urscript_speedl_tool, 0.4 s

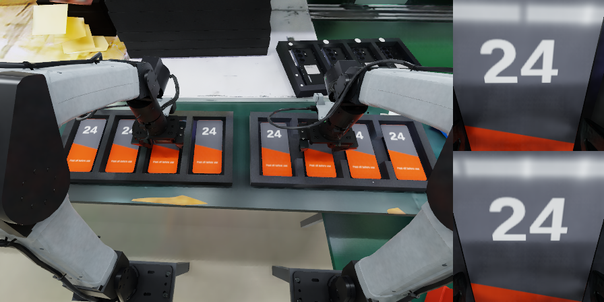R 244 536 268, 1 100 -1, 100 -1 -2, 89. L -176 532 280, 0 100 -3, 100 0 -2, 83. Camera 561, -1 90 43, 100 1 0

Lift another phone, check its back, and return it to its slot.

speedl(in_tool([-0.001, 0.000, 0.001, -0.01, 0.00, -0.01]), a=5) # right
rq_move(20) # right
speedl(in_tool([0.003, 0.000, 0.004, -0.01, 0.00, 0.00]), a=5) # left
rq_move(51) # left
